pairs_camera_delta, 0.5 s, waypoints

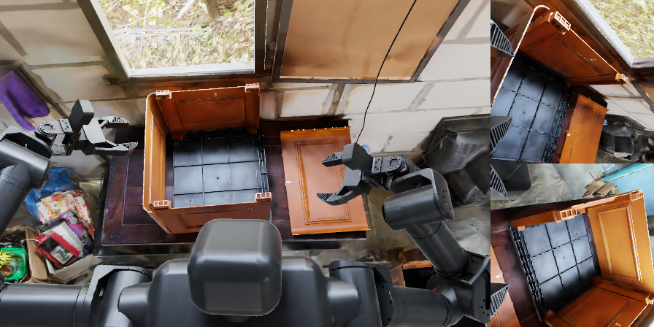R 198 45 1012, -67 12 73, 24 -90 37, 86. L -327 -81 1083, 70 -9 71, 45 83 -34, 67. Camera 1318, -2 -40 -92

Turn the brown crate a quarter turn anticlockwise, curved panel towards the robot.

R: position x=-54 y=+13 z=+3 rotation rx=-0.4 ry=+1.1 rz=-5.1 grip=-8 | L: position x=+28 y=-37 z=+22 rotation rx=-1.5 ry=+0.6 rz=+6.6 grip=-11
